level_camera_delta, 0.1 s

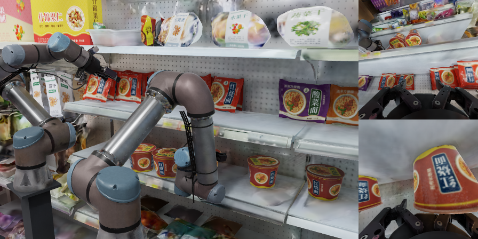R 174 519 1448, 52 21 83, -81 -17 56, 88. L -297 184 1468, 57 55 61, -73 0 68, 87. Camera 632, 0 24 97, 100 0 0

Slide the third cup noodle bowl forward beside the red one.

R498502498500500500500 L500500500500500500501
